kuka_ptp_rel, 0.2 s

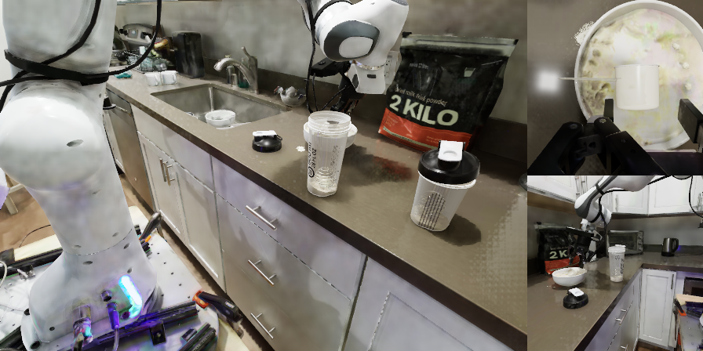R joints -11 19 4 -109 30 132 55, 656 -5 96, 16 38 -91, 97 13 22, 62. Camera -22 -468 387, 56 66 -51, 76 -65 -1

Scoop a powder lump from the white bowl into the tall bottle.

PTP_REL {A1 0.50, A2 1.24, A3 -0.19, A4 1.00, A5 -0.88, A6 -0.63, A7 0.85}
GRIP(61.6)
